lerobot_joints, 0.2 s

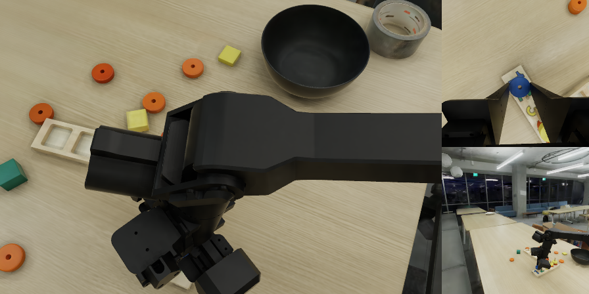R joints -1 138 129 -68 -12 -42, 521 31 53, 23 21 -95, 68 -74 0, 33. Camera 456 129 549, 4 -44 -89, -100 -9 -1
{"j1.pos": -0.5, "j2.pos": 137.9, "j3.pos": 129.3, "j4.pos": -68.2, "j5.pos": -12.2, "j6.pos": -41.6, "grip.pos": 38}

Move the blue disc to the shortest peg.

{"j1.pos": 0.0, "j2.pos": 138.1, "j3.pos": 129.4, "j4.pos": -67.8, "j5.pos": -12.0, "j6.pos": -40.8, "grip.pos": 31}
